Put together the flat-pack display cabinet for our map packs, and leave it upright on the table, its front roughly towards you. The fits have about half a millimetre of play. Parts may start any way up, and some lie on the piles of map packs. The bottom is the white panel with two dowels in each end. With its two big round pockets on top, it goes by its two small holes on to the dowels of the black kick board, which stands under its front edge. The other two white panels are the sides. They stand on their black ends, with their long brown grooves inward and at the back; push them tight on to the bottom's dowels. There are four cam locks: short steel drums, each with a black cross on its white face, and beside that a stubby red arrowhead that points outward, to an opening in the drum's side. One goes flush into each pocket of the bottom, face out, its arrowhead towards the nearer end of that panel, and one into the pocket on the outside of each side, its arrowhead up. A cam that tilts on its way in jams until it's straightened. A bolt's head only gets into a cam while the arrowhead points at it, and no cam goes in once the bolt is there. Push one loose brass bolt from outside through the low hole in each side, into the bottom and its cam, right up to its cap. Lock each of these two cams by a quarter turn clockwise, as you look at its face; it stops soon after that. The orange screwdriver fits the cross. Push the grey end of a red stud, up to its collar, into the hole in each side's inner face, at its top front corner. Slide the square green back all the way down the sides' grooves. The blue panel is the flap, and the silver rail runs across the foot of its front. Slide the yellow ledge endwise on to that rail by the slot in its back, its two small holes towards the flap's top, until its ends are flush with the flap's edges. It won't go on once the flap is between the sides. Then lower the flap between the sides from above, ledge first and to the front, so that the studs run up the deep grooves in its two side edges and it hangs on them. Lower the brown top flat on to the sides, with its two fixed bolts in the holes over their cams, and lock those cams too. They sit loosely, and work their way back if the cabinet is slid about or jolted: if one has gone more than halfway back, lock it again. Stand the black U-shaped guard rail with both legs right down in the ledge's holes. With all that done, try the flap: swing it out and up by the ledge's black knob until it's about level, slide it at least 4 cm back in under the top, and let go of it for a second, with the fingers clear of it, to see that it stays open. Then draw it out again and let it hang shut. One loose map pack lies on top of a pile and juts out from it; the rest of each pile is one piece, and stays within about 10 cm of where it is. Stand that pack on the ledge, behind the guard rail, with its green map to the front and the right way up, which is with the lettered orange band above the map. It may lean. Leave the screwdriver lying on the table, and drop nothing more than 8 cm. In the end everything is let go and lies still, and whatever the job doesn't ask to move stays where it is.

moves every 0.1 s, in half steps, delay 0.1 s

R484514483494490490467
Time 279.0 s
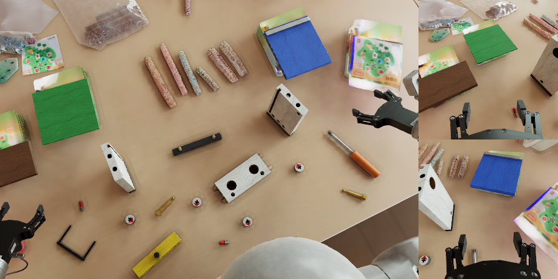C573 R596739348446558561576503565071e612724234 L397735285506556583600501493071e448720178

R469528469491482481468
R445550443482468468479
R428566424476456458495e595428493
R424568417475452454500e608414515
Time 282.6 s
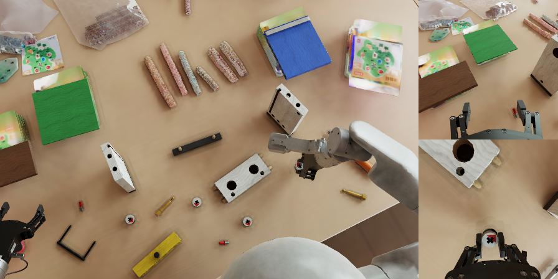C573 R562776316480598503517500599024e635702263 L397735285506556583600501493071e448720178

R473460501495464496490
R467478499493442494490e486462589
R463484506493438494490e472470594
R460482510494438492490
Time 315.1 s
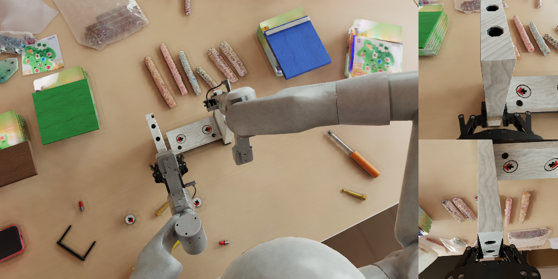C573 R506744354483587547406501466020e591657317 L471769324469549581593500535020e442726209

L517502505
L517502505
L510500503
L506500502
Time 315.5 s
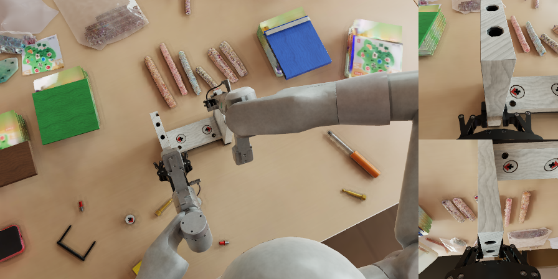C573 R506744354483587547406501466020e591657317 L474770325469550581593499536020e445728209

hold
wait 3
R500500500500500500514 L502500501500502500514
R500500500500500500510 L502500501500502500510
R500500500500500500507 L502500501500500500507
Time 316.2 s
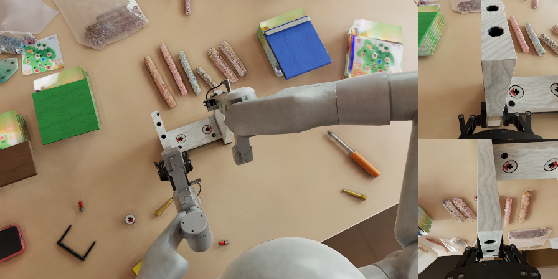C573 R506744354483587547406501466024e591657317 L474769325470549581594499535025e445728209

hold
hold
hold
R505482491 L505492483
R507466481 L510482465
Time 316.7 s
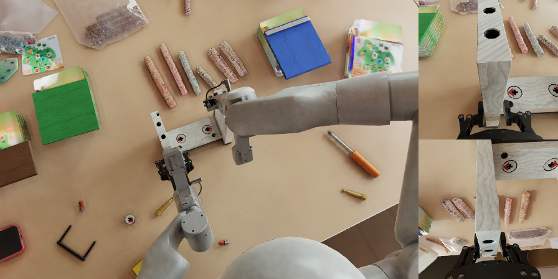C573 R506744353483587547406501465029e592657317 L475769325469549582593499536029e446728209

R509454482 L516480459
R509454482 L516480459e514500456
R507472491 L511488474e516502465
R504490501e503484497 L503500488
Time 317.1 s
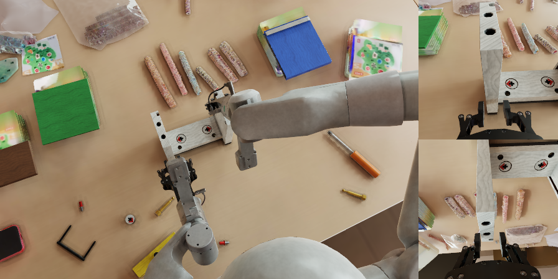C573 R507736349483587547406500465029e594654317 L477765317469549582594500535029e446728204

R503498503e501488498
R501498502
hold
hold
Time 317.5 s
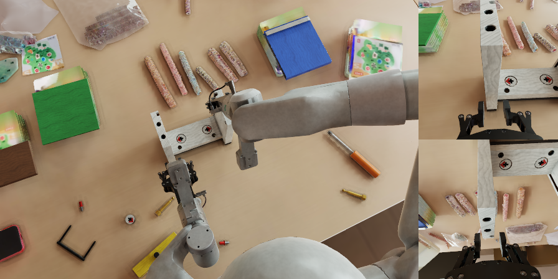C573 R507735349483587547406500465029e596652316 L478765317469549581594499535029e445727202

R521496491493510509500 L492504485496514501500
R539494480487520517500 L486506469491528502500
R564488470478532527500 L467510447486542504500
R582486458472540534500 L464512436484554506500
R592486459472544534500 L453512429483556508500e384376453
